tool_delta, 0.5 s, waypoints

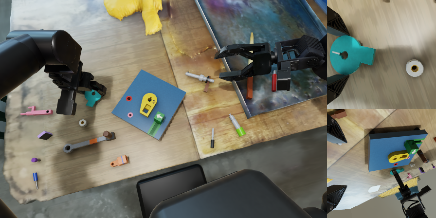R 186 540 335, -87 47 12, -39 -82 41, 77. L -291 687 301, -3 99 12, -100 -4 9, 73. Camera 709, 0 95 32, 100 0 0

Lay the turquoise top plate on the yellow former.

R500500500500500500501 L485504400500499500459
